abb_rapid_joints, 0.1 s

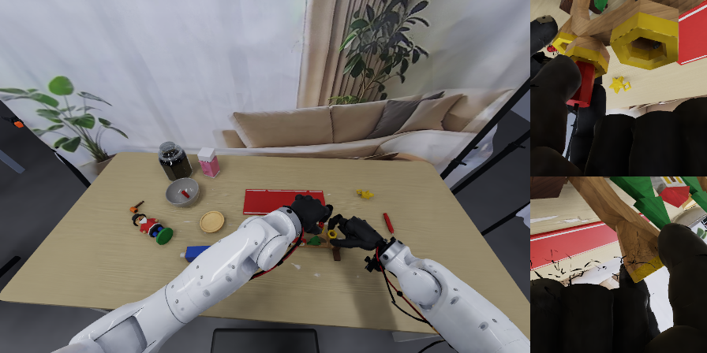R joints -106 -41 76 -91 -25 -30 -11, 389 -219 106, 3 94 -34, -100 2 -3, 25, tips 11 -130 202, 19 -156 192, -4 -128 129, 4 -129 100, 23 -132 101. L joints 70 -81 -36 -98 66 11 -27, 386 -178 168, -21 -60 -77, 93 -36 3, 12, tips -6 150 190, 1 160 180, -21 138 96, -6 135 87, 10 128 81. Camera 90 -17 708, 67 1 -74, 1 -100 -1
T_ROB_R: MoveAbsJ [-105.9,-41.0,75.6,-90.9,-25.1,-29.9,-11.4], vmax, fine, tool0;
T_ROB_R: g_MoveTo 25.1;
T_ROB_R: Set_thumb [10.6,-129.8,202.3];
T_ROB_R: Set_index [19.0,-155.6,191.9];
T_ROB_R: Set_middle [-4.1,-128.1,128.6];
T_ROB_R: Set_ring [4.4,-128.7,100.2];
T_ROB_R: Set_little [23.4,-131.6,101.1];
T_ROB_L: MoveAbsJ [69.8,-80.8,-35.9,-98.2,65.9,11.2,-26.6], vmax, fine, tool0;
T_ROB_L: g_MoveTo 12.5;
T_ROB_L: Set_thumb [-6.5,150.3,189.9];
T_ROB_L: Set_index [0.7,160.4,180.3];
T_ROB_L: Set_middle [-20.6,138.4,96.0];
T_ROB_L: Set_ring [-5.9,134.9,86.8];
T_ROB_L: Set_little [10.5,127.8,80.7];

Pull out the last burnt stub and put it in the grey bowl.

T_ROB_R: MoveAbsJ [-105.8,-41.1,75.4,-90.5,-25.3,-29.7,-11.2], vmax, fine, tool0;
T_ROB_R: g_MoveTo 0.0;
T_ROB_R: Set_thumb [10.7,-130.4,202.1];
T_ROB_R: Set_index [19.0,-155.6,191.8];
T_ROB_L: MoveAbsJ [69.3,-80.9,-36.2,-99.7,65.8,11.6,-28.7], vmax, fine, tool0;
T_ROB_L: g_MoveTo 0.0;
T_ROB_L: Set_index [0.7,160.5,180.4];
T_ROB_L: Set_little [10.4,127.8,80.7];
